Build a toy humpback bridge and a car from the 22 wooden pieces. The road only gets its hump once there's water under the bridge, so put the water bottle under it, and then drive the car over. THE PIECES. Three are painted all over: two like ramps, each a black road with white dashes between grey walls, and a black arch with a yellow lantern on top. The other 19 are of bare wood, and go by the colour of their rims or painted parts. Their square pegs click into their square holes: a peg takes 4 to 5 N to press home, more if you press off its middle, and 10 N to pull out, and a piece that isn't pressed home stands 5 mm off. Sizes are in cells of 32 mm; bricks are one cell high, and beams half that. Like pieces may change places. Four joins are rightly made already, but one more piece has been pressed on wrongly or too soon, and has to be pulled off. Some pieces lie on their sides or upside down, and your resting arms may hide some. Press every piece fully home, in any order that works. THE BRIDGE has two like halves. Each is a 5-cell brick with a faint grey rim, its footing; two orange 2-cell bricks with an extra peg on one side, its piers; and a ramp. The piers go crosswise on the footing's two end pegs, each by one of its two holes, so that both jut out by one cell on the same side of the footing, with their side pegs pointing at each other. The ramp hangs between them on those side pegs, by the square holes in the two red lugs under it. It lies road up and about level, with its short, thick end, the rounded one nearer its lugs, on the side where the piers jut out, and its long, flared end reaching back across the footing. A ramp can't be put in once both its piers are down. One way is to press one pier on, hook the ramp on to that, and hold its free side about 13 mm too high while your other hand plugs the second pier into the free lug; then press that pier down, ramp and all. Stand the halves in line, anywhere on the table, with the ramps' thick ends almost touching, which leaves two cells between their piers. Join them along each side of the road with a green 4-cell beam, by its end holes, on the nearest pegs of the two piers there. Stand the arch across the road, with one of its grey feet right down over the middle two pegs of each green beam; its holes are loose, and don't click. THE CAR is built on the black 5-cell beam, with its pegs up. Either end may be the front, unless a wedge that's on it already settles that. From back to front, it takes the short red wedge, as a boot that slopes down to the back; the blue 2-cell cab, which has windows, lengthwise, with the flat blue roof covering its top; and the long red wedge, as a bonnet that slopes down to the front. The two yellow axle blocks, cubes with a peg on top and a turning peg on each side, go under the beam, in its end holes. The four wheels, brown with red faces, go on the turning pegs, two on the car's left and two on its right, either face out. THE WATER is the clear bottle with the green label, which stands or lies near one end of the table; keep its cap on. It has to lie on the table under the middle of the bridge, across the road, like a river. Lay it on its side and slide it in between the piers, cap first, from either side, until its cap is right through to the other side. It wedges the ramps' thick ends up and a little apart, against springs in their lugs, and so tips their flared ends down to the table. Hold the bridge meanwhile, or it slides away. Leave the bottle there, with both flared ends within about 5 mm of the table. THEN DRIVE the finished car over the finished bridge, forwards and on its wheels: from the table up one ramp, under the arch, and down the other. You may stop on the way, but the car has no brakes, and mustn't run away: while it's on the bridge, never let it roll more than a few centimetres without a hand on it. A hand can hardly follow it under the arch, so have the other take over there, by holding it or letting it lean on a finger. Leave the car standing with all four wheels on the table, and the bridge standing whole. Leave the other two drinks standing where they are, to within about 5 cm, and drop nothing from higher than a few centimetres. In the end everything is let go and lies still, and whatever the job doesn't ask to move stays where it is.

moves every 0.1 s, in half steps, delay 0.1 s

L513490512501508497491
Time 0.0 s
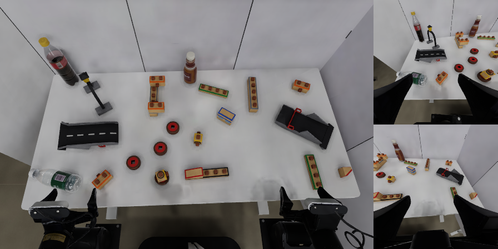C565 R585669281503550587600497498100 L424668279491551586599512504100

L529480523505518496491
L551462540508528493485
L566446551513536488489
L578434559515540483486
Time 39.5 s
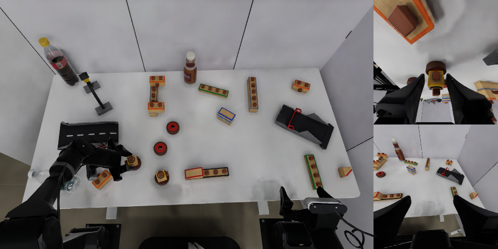C565 R584669282502552586600497500097 L452704310546588513474499597046

R455458538495468493494 L420462474496502534500
R459460536496470495500 L427464474498500531500
R456460540496468495494 L426464472496496532500
R451460544496466495494 L423462471496492534500
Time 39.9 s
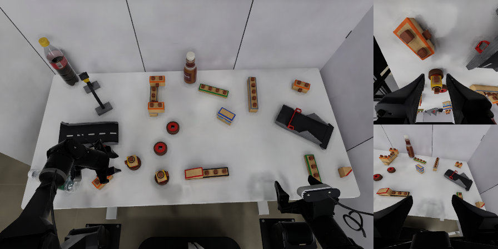C565 R578665287490557582599495516089 L440698306531594512476495597046

R451460544497468497500 L424462473496492532500
R445462550498466496494 L431460474499492529500
R440462555497464497494 L441458477501492528500
R444466553498466496500 L455462479503492523500
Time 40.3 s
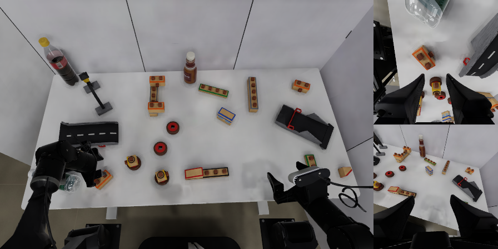C565 R570660294477561576594494534081 L430693302515598512473492596046

R442470554499468498494 L487462490507498512500
R439474557499470498494 L518460497512506502500
R441476561499472498500 L538458504515512494500
R439480564499472498500 L554456504517514489500
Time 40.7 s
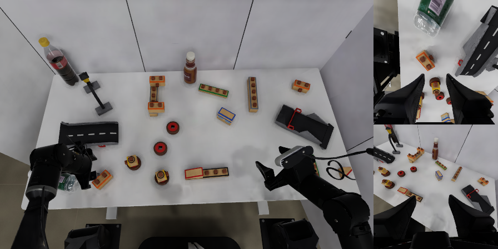C565 R560657303463564568586495551075 L428687301509598516474487596046

R435486563500470500500 L564456504519516484500
R431488563500470500500 L570456502518518482500
R451488544503478501500 L550466501514514488500
R451492544503480501500 L549464497514516488500
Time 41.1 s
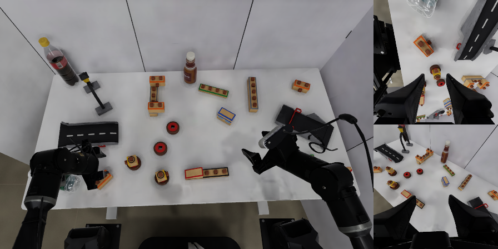C565 R550657313454566559577496564075 L438681302518595524480479596046

R444500549501480502500 L554460495516518485500
R433500558501476502500 L564454493517520482500
R451500544503482501500 L549464493512514487500
R450504542503484501500 L545468493512514487500
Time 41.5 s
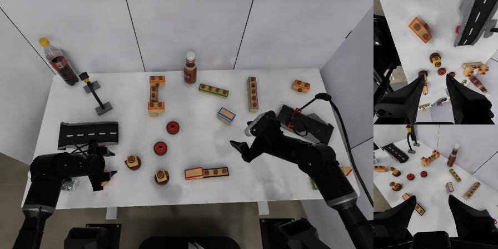C565 R542659320448568552569497572075 L446676301528591529487474596046

R443508545503482501500 L546468490511514485500
R433512553501480502500 L552464490512516482500
R450508537502486504500 L538470493510512487500
R450512536503486503500 L522494506503504490500
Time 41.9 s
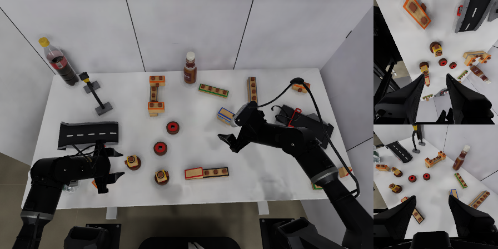C565 R533663327444569546562498579075 L453672299538588531492470595046

R442518539503484503500 L511514517494498491500
R433526547501482502500 L506528526489496489500
R452516535501488502500 L502524521491496493500
R453520532503488501500 L493538525487492495500
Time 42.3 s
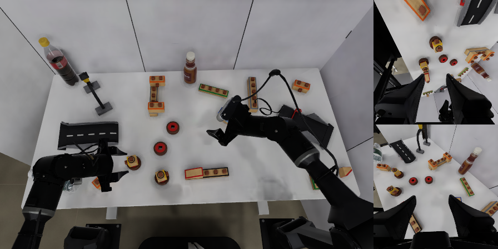C565 R524668333440569540555499584075 L456673301542586528491473596046

R446526533503486501500 L484552530483488494500
R436534539503484501500 L479564534479486491500
R453524528503490503500 L485548526484490493500
R452526526503490503500 L485544521487490495500
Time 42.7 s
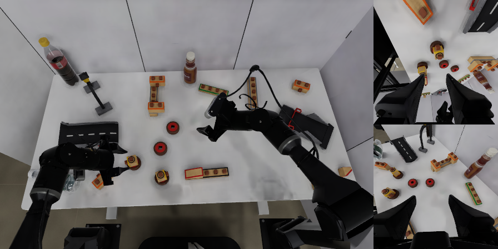C565 R516674338437570535548500587075 L454682305544587521484484598046

R449532527503490501500 L483542518487488495500
R439544531501486502500 L480550519484486493500
R455530523501490502500 L486538514489490494500
R456532518503490501500 L489532511491492495500
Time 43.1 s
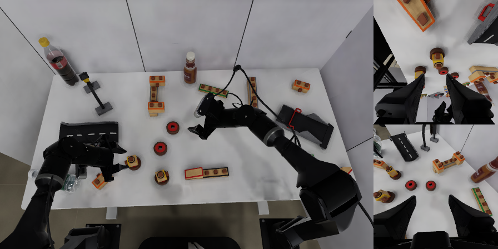C565 R509682342436570530543501590075 L451688307545588516478493597046

R450538520503490501500 L489528509492492497500
R444548523503490501500 L486530508491492495500
R459534517503492501500 L490524506494494496500
R464528512503494501500 L494514502
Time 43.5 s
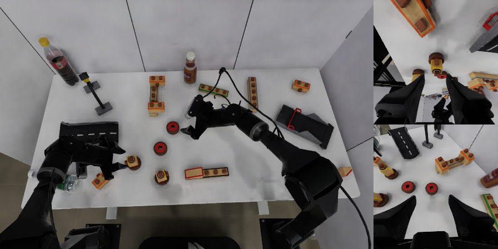C565 R502690344435571526538501592075 L449693309547587514475499597046

R468524511503494501500 L498508501
R468524511503494501500 L498506501
R471522508503494501500 L498506501
R477514507 L498504501
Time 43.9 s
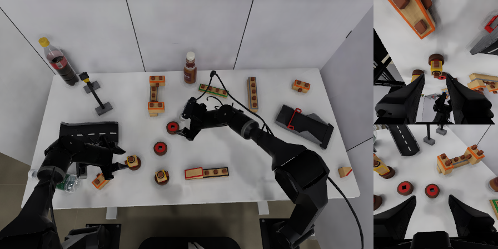C565 R497697346434572524536501593075 L449693309547587513474499597046

R479508506 L498504501
R481506508503496501500 L498504501
R483504507 L498504501
R483506505 L498504501
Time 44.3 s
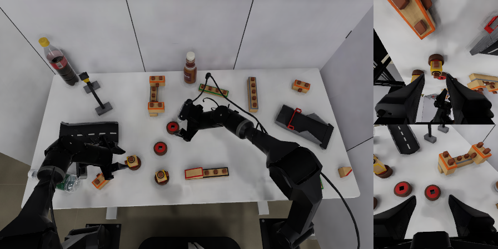C565 R495700346434572523534501594075 L449694309547587513474499597046

R484506502
R484506502501496502500
R487500505
R489494505
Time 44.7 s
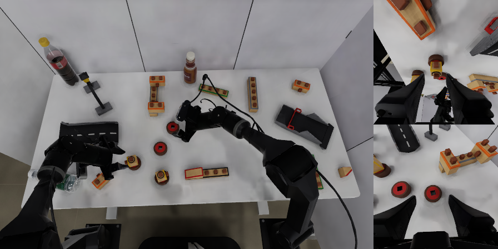C565 R494702346434572522533501594075 L449694309548587513474499596046

R492492501
R493492499
R493492499
R493492499
R493492499
R493492499
R493492499
R496492500
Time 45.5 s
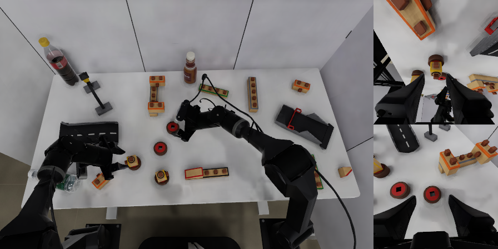C565 R493702347434572523533501594075 L449694309548587514473499596046

R496494500
hold
hold
hold
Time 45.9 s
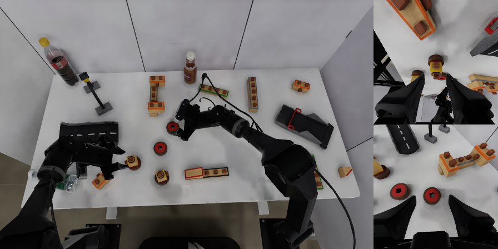C565 R492702347434571523533500594075 L449694309548587514473499596046

hold
R497508499500490500500
R493516499500480500500
R491520499500472500500
R493522503500472500500
R491522506500482500500
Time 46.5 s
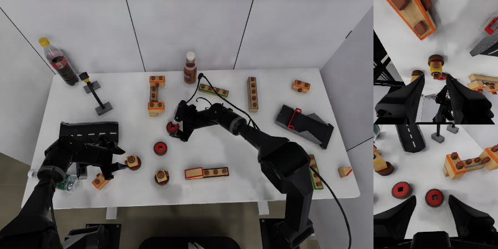C565 R490704347431571515521500598075 L449694309548587514473500596046

R491522506500492500500
R493520505
R496512506
R496510506
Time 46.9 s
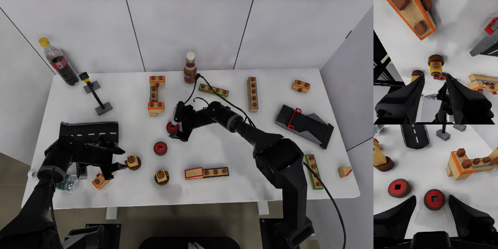C565 R489708347431571510516501599075 L449694309548587514473500596046

R494512507
R491514506
R491516506
R494510507
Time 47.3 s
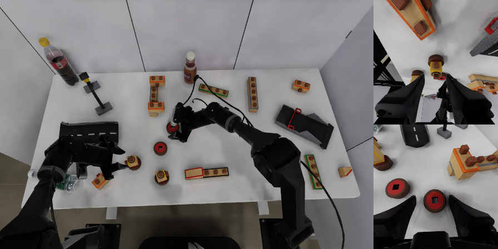C565 R487710347430571509515502599075 L449694309548587514473500596046

R497506508
R499500507
R500500506
R500498506
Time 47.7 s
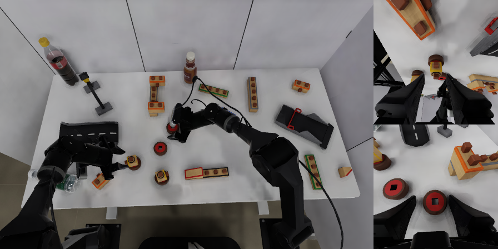C565 R487711347430571510515502599075 L449694309548587514473500596046

R500500506
R500500506
R502500504
R502498504
R502500504
R502500504
R502500504
R502500504
R502500504
R502500504500500500465
R502500504500500500465
R502500504500500500479
R503500503502502499489
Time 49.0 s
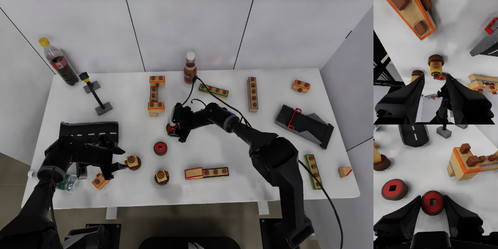C565 R487711347430571510515501599051 L449694309548587514473500596047

R503500503502502499489
R503500503502502499489
hold
hold
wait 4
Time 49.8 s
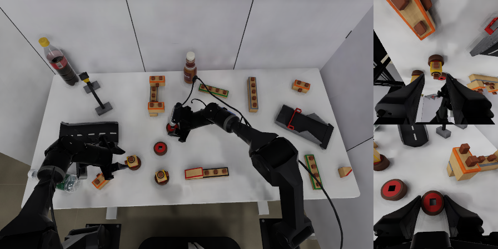C565 R487711348430571511516501599051 L449694309548587514473500596047

R500476496 L496498502506506504500
R500452494498498501490 L491498504511512511500
R485446469498490501490 L485498506517518515500
R470450447498482501490 L481496508521522520500
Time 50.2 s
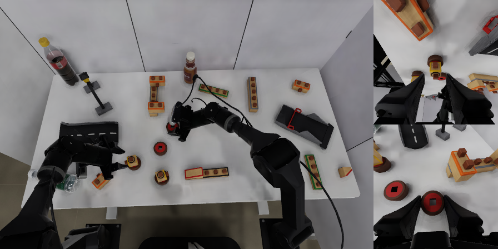C565 R487708347430571511516500599051 L448694309546587514476497597047

R465460441500480500490 L483494507520520518500
R465464434500476500490 L483494507520522518500
R465464430500476500490 L481492508520522518500
R467466429500476500490 L481492508521524520500
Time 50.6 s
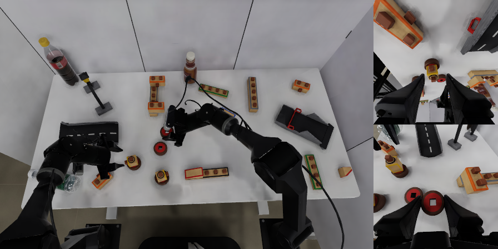C565 R481702338429571504505500600051 L446694311541589518487486598047

R469466424499474498490 L481492508521524520500
R472466421499474498490 L481490508520524522500
R475468422499474498490 L481490508520524522500
R478468420499474498490 L481488508520524522500
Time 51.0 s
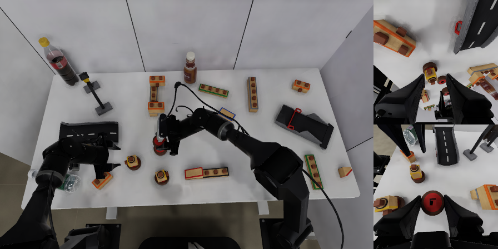C565 R475697326429570494492500600051 L443694312535591523500476597047

R481468417499474498490 L480486510522526521500
R484472424499476498490 L482486509521524520500
R487474421498476496490 L479484513522528523500
R491476419498476496490 L476482514524530527500
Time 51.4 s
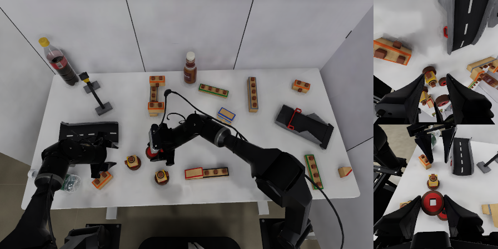C565 R471691314430570485478499598051 L440693313530592527515467593047

R496480426498478496490 L474480515525532531500
R498482436498480496490 L474478515526534533500
R503490460498488496490 L474474517527534534500
R504496479498494496490 L474474517527534534500
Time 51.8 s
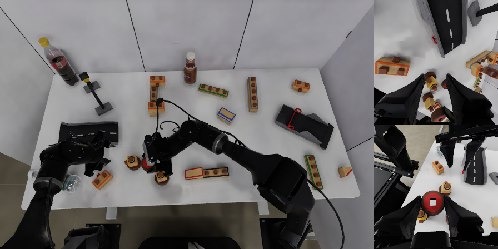C565 R469688303432570477467499595051 L436691315522592534535460585047

R505500491 L474472517527534534500
R507502495 L476472516527534534500
R507502495 L477470518525534535500
R507502495 L477468518523534536500
